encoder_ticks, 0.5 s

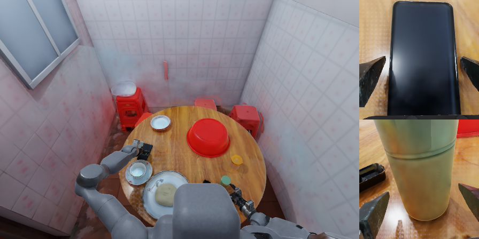R joints -84 9 -8 113 51 29 13, 386 -245 32, 81 47 -35, 51 -86 0, 88. L joints -31 -39 97 -71 -103 20 -1, 665 374 16, 56 -13 -82, -23 -97 0, 88. Camera -75 57 1192, 69 2 -72, 3 -100 0
1097,2149,1957,3333,2633,2381,2197,88,1692,1599,3146,1236,874,2276,2033,88

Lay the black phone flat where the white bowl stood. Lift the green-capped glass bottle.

1113,2172,1961,3323,2626,2363,2190,47,1700,1597,3147,1240,874,2268,2035,47
